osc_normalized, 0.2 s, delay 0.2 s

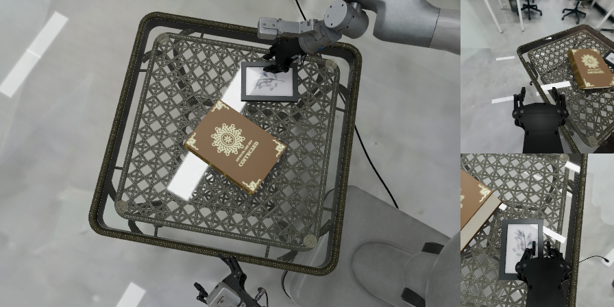R 614 -297 25, 51 28 -81, 49 -87 0, 28. L 464 237 142, 80 -12 -59, -15 -99 0, 69. Camera 481 136 937, 10 -17 -98, -86 -51 0

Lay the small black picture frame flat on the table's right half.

[-0.001, 0.006, 0.051, 0.001, 0.001, 0.000, 0.14, 0.000, 0.000, 0.000, 0.000, 0.000, 0.000, -1.00]
